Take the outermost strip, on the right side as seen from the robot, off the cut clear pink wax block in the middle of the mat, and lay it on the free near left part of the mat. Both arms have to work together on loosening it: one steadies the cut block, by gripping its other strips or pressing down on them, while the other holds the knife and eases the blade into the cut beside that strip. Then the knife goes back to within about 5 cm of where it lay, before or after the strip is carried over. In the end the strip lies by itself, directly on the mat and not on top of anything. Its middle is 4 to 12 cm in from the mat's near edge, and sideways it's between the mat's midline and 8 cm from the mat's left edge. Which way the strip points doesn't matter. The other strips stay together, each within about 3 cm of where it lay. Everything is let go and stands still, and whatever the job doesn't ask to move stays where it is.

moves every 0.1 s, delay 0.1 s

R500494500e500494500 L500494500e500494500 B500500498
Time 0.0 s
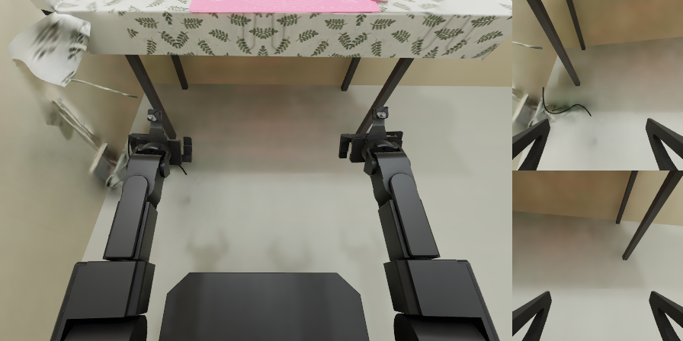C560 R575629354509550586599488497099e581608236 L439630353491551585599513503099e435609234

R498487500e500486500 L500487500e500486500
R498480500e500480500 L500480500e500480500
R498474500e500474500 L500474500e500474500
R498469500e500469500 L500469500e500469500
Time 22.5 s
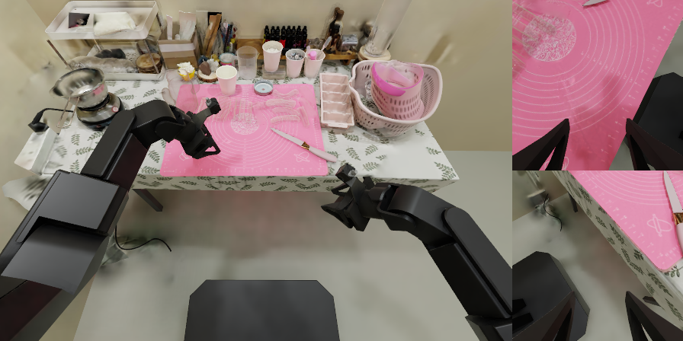C560 R545633307446575539559500581050e609596221 L472632348548584525550497413057e418592267

B520493500
B520493500
B520492500
B520492500
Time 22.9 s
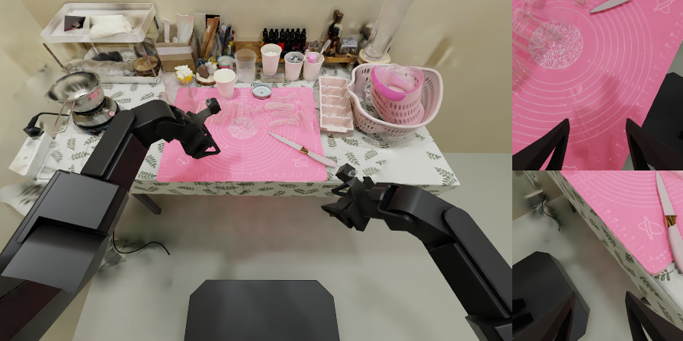C560 R545633307446575539559500581050e609596221 L472632348548584525550497413057e418592267

B519492500
B519492500
B519493500
B519493500
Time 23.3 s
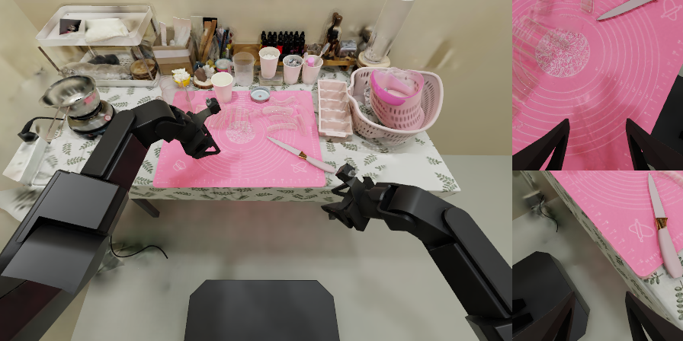C560 R545633307446575539559500581050e609596221 L472632348548584525550497413057e417592267

B520493500
B520493500
B520493500
B520492500
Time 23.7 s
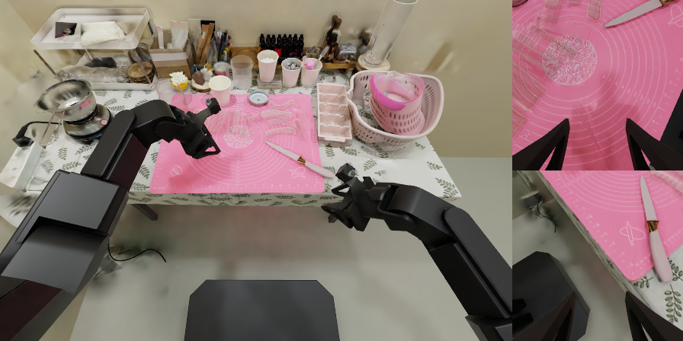C560 R545633307446575539559500581050e609596221 L472632348548584525550497413057e418592267

B519492500
B519492500
B519492500
B519493500
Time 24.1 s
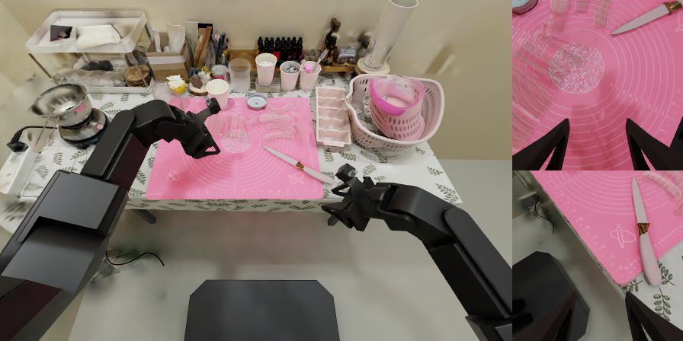C560 R545633307446575539559500581050e609596221 L472632348548584525550497413057e418592267

B520493500
B520493500
B520493500
B520492500
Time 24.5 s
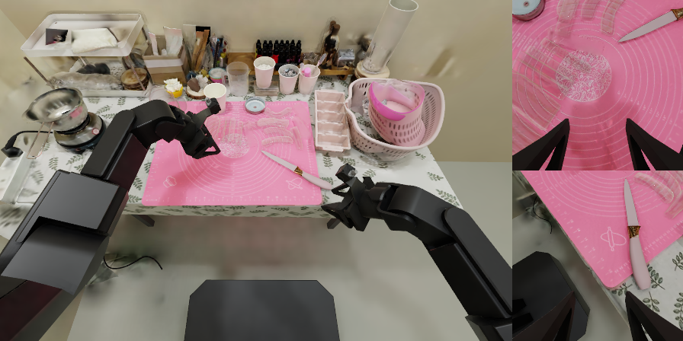C560 R545633307446575539559500581050e609596221 L472632348548584525550497413057e418592267

B519492500
B519492500
B519493500
B519493500
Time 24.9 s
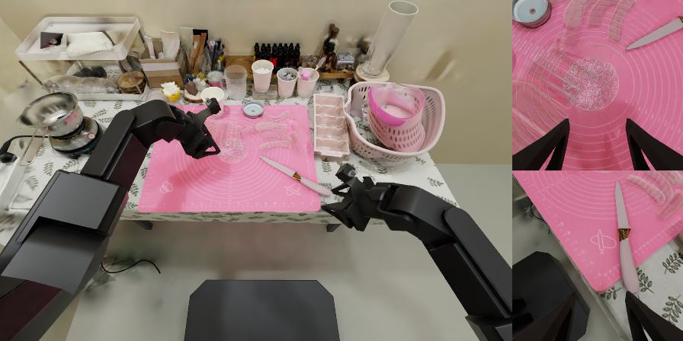C560 R545633307446575539559500581050e609596221 L472632348548584525550497413057e418592267

B520493500
B520493500
B520492500
B520492500
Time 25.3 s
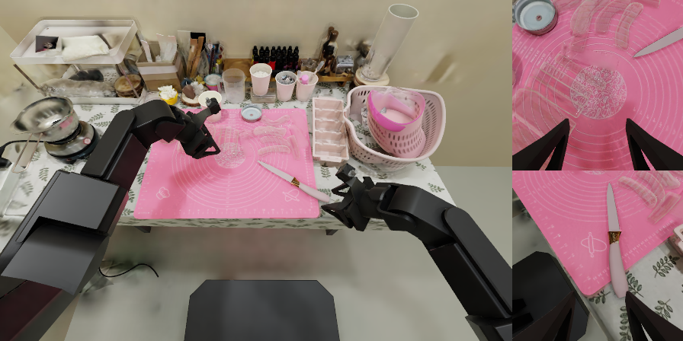C560 R545633307446575539559500581050e609596221 L472632348548584525550497413057e418592267

B515494500
B510496500
B505497500
hold
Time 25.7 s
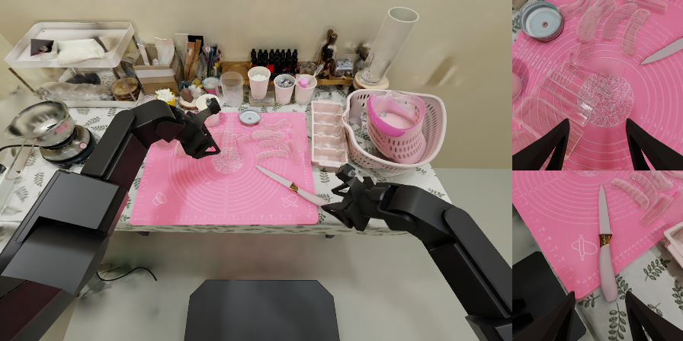C560 R545633307446575539559500581050e609596221 L472632348548584525550497413057e418592267

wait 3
R497504503500500501500 L501503505502500499500
R493509507501499502500 L501507510503500499500
R489518510501499503500 L499515515503500500500
R486521515501499504500 L499520519503500499500
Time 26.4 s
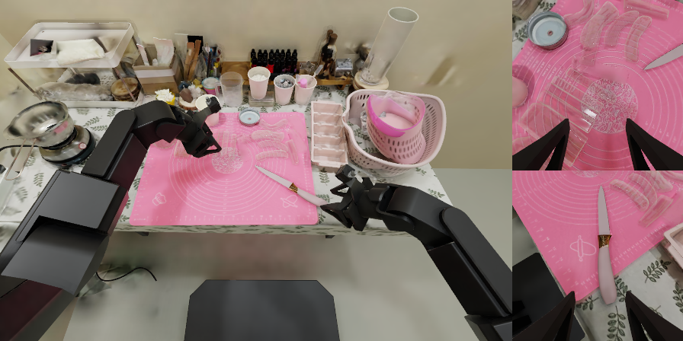C560 R545636309444573541558499582050e609596223 L472632352550581530549502413057e418591268

R483520515500500504500 L499523518501500499500
R485519512500500503500 L500523514500499500500
R488513508 L503519509499499500500
R490512506500499502500 L506518505499500499500
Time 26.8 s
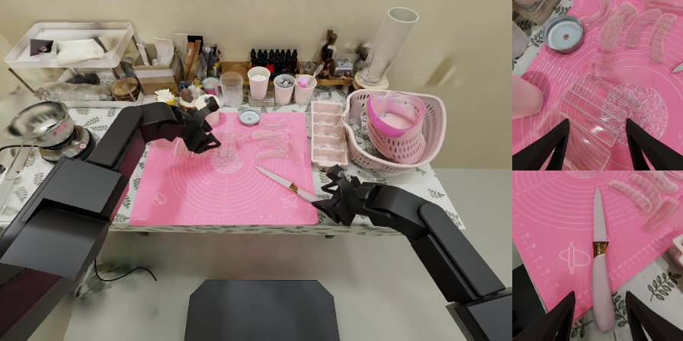C560 R541642313442570541558500582050e606598226 L471637358551579535549506413057e418588272

R489510506 L506517504
R490510506 L504516504
R490505504 L504512502498500501500
R491505503 L505511500
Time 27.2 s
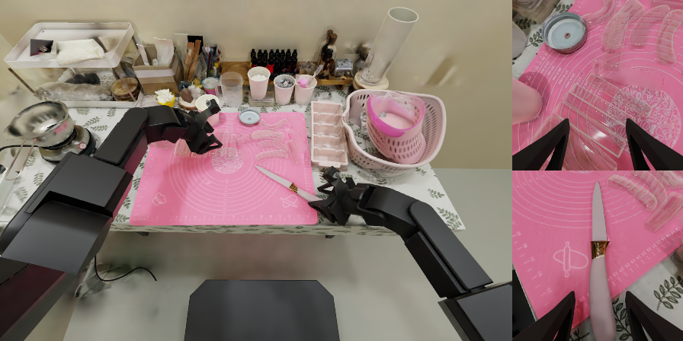C560 R540645314441569541557500582050e604599228 L471640360552578535549507413057e419587274

R492505502 L505512499
R491506502 L504513499
R491506502 L504510499
R491506503 L504508499
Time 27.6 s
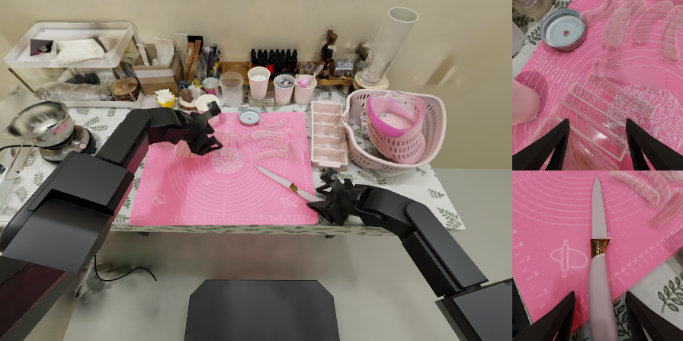C560 R540648314441569541557500582050e604599229 L471642360552578535549507413057e419587275

R492503503 L505507499
R492501502 L505507499
R492499502 L505507499
R492499502 L505507499
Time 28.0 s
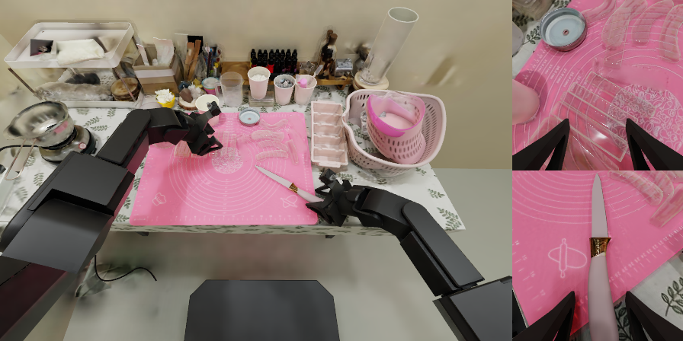C560 R539649315441569541557501582050e603600229 L471642360552578535549507413057e419587275

R492499502 L505507499
R492499502 L504504499
R494499501
R498500501
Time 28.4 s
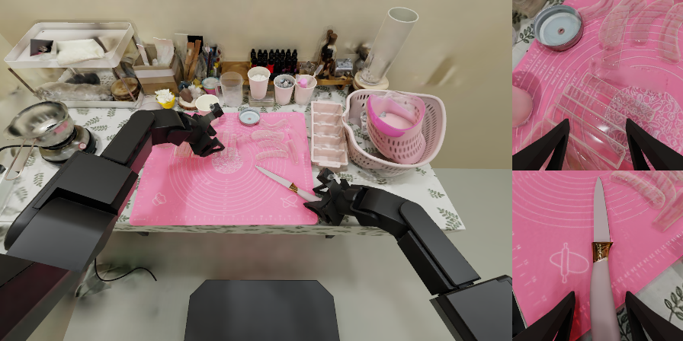C560 R537649315440569541557501582050e602600230 L472644360552579534549506413057e420587276

hold
hold
hold
hold
R499499500500500501460
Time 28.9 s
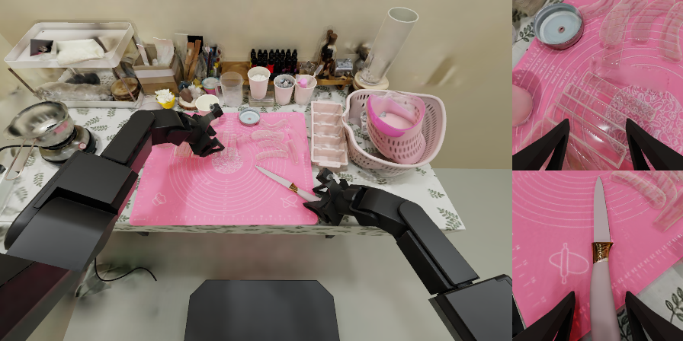C560 R538649315440569541557501582050e602600230 L472644360552579534549506413057e420587276

R499499500500500501460
R500499500500500500463
R500499499500500500477
R500499499500500500477
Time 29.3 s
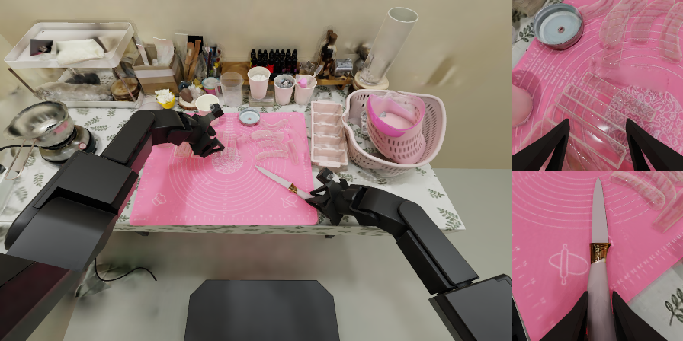C560 R538649315440568541557501582024e602600230 L472644360552579534549506413057e420587276

R500499499500500500477
R500495499
R500491499
R500487499
R500484500
R500482500
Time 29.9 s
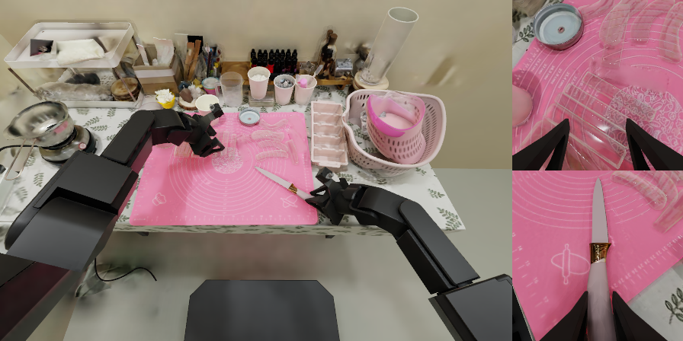C560 R537647315440570540557501582024e602600230 L472644360552579534549506413057e420587276

R502482500
R503486501
R503491500
R504494500
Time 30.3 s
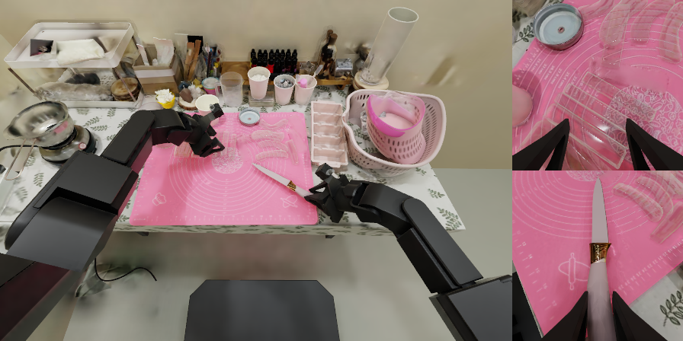C560 R536644315440569540556501583024e602600230 L472644360552579534549506413057e420587276

R505495499
R504494500
R504495500
R504494500
R505495499
R504495499
R504495500
R504494500
R505495499
R504495499
R504492502494501505490 L500501500
R504488504488501508490 L501503500
R509488512484502510490 L502506500500499500500
R510486515480502513490 L502507500
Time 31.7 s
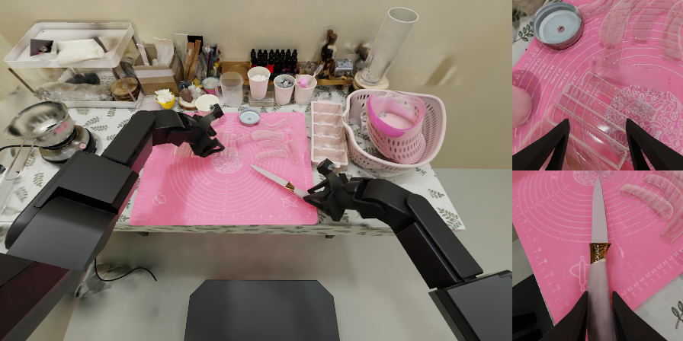C560 R534640315431567528555522581024e602600234 L473645360551579535549506413057e421587276

R510490515478502513490 L502506499
R509492513476502513490 L500507498
R506494511475503513490 L500507498
R503496509475503513490 L500509496
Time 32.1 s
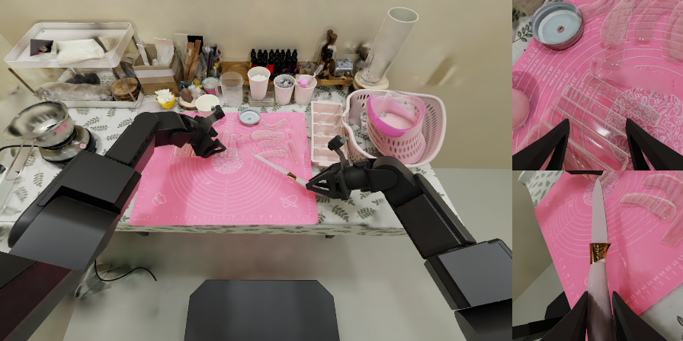C560 R535635319420558511548554569024e602598243 L473646360552578535549507413057e421587276

R500495507475503514490 L500509496
R495494507475504514490 L499510495
R488492504476507513490e499496512 L499510495
R486490502476509512490e503496506 L499510494
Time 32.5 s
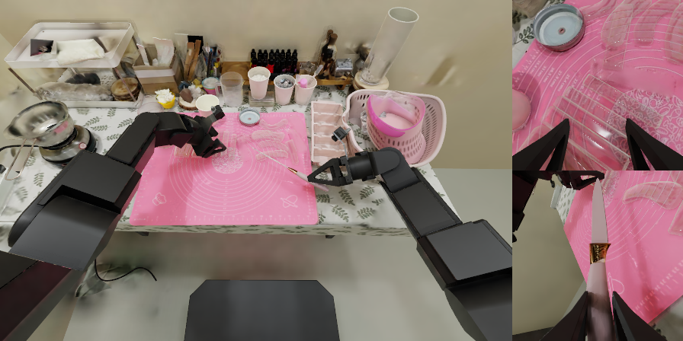C560 R533632322408539498536586536024e600598250 L473646361552577536549507413057e421587277

R485488494477510509490 L499509495
R484482495479514508490 L499508495
R474476489482515508490 L499508495
R469477486482517508490e491511472 L499508495
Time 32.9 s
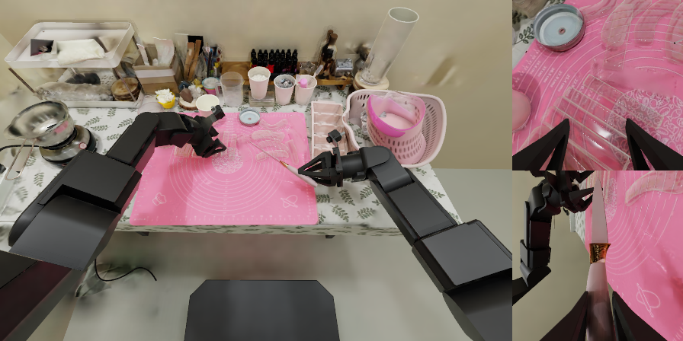C560 R528629323405532503532595502024e599598249 L474646361552577536549507413057e421587277

R461471488484519507490e483514473 L499508495
R459469491485519504490 L499508495
R452466495487521504490 L499508495
R449465499488522503490 L499508495
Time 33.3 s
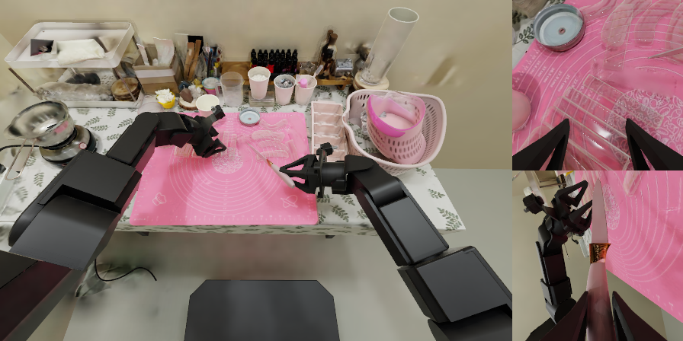C560 R512623321410534527523590463024e587605241 L474646361552577536549507413057e421587277

R447468505488521502490 L499508495
R447472511489521500490 L499508495
R455480515491517501490 L499508495
R462484516493513502490 L499508495
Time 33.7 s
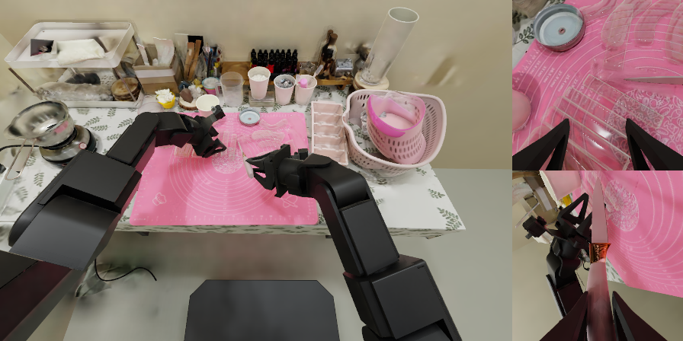C560 R490617324421543543511581442024e565610240 L474646361552577536549507413057e421587277

R482496516496508500490 L499508495
R490502512498503501490 L499508495
R499508507 L499508495
R500507505e510498506 L499508495
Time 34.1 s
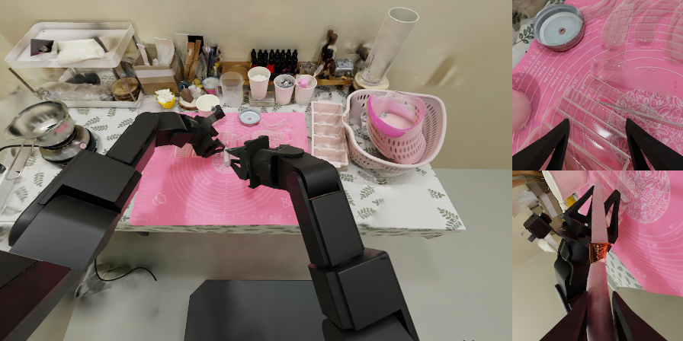C560 R484617328424545547508578438024e553610242 L474646361552577536549507413057e422587277

R500501504e510499505 L499508495
R502500501 L499508495
R509504501 L499508495
R509505501 L499508495
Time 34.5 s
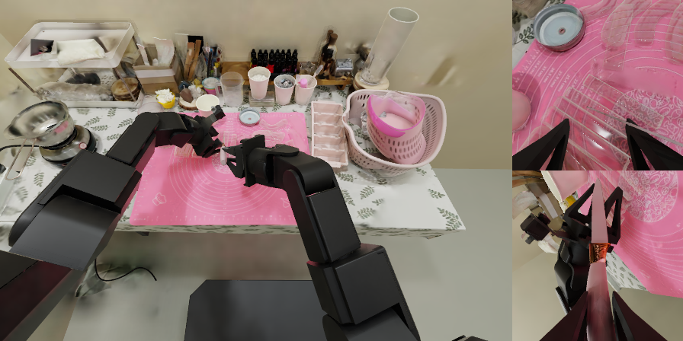C560 R482616329423543547506578438024e553610243 L474646361552577536549507413057e422587277

R508504501 L499508495
R508504501 L499508495
R508503501 L499508495
R508503501 L499508495
R506502501 L499508495
R505501500 L499508495
R505501500 L499508495
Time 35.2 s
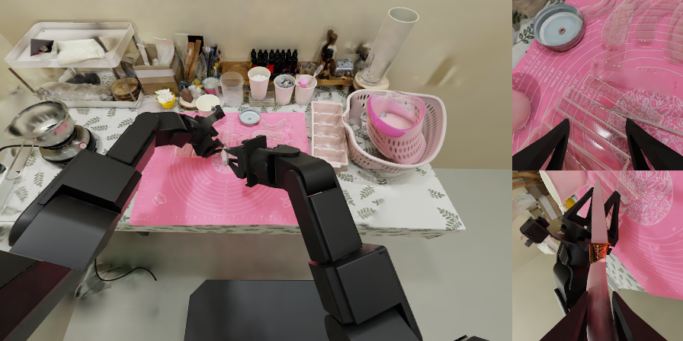C560 R483617329424544548507578438024e554610244 L474646361552577536549507413057e422587277

R505501500 L499508495
R505501500 L499508495
R505501500 L499508495
R504501500 L499508495
L499508495
L499508495
L499508495
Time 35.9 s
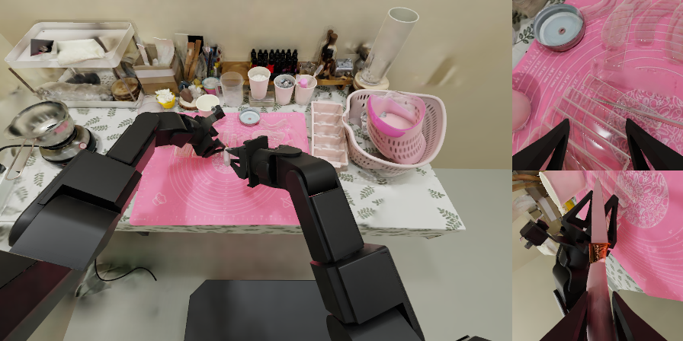C560 R484617329424545548507578438024e555610244 L474646361552577536549507413057e422587277

R501501500 L499508495
R502502500 L499508495
R502504499 L499508495
R502506499 L499508495
R501508499e512499502 L499508495
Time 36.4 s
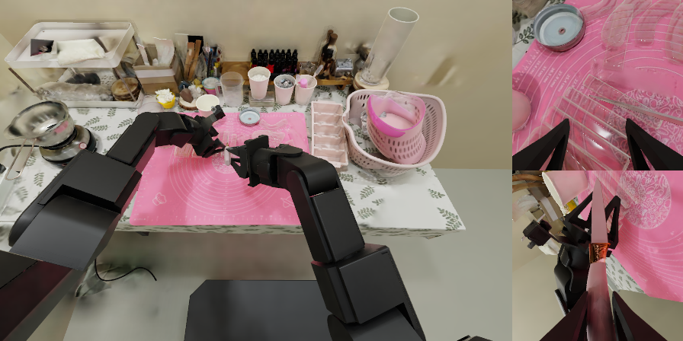C560 R484617330424544548507579439024e556610244 L474646361552577536549507413057e422587277

R501508499e514499503 L499508495
R501511497 L499508495
R498506499 L499508495
R496504498 L499508495
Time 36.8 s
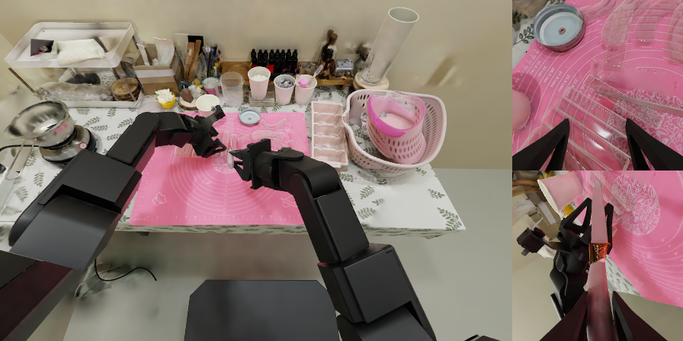C560 R485620330425545549507579439024e559610244 L474646361552577536549507413057e422587277

R497505498 L499508495
R497504497e509498503 L499508495
R498504496e511498503 L499508495
R501504496500500499490 L499508495
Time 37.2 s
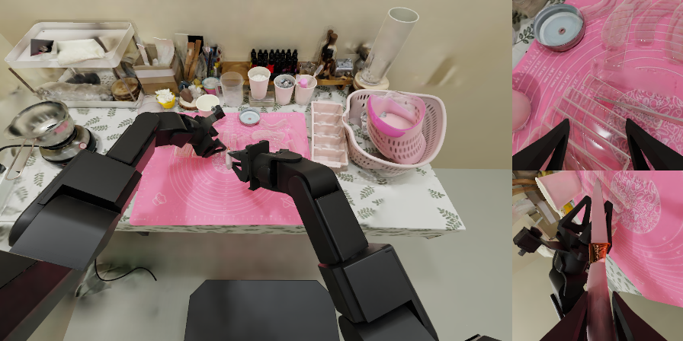C560 R485622329424544548507578438024e560610244 L474646361552577536549507413057e422587277

R500499498 L499508495
R498499494500501501490 L499508495
R499498492 L499508495
R499498489499501501490e505500492 L499508495
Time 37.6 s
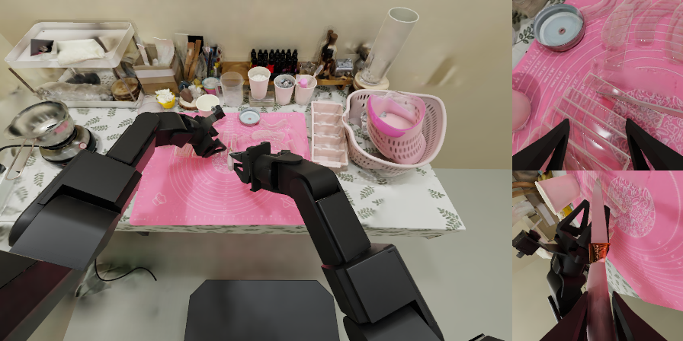C560 R486622329425544550506579439024e562610244 L474646361552577536549507413057e422587277

R499499489499502501490e506500492 L499508495
R499500489 L499508495
R499500487500501501490 L499508495
R498499487 L499508495
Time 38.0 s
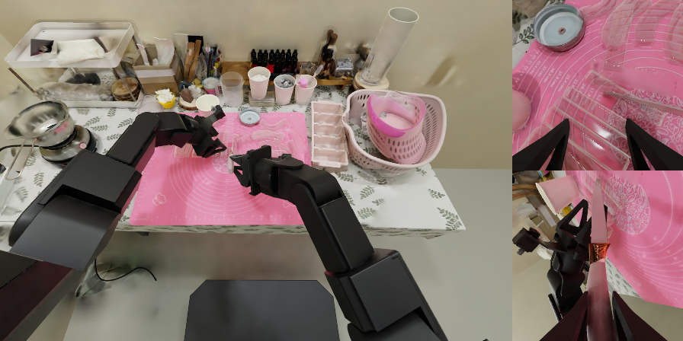C560 R486622327427544552504579439024e563610242 L474646361552577536549507413057e422587277

R498499487499501500490 L499508495
R498499489499502500490 L499508495
R496497488 L499508495
R495498488500502501490e502500491 L499508495
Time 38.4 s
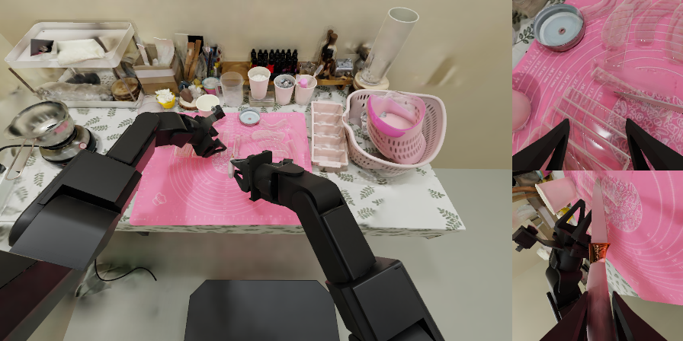C560 R487622324428545553503579438024e563611238 L474646361552577536549507413057e422587277

R496497489e503500492 L499508495
R495498488500500501490 L499508495
R499499490 L499508495
R498499493 L499508495
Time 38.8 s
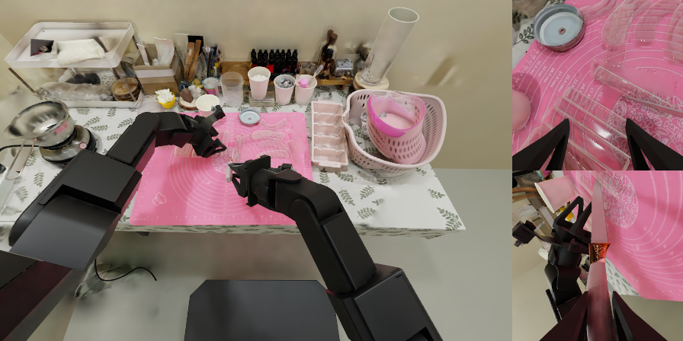C560 R486622321429545555502579438024e563611236 L474646361552577536549507413057e422587277

R498498496 L499508495
R498498497 L499508495
R498498497 L499508495
R498498497 L499508495
R498498497 L499508495
R498498497 L499508495
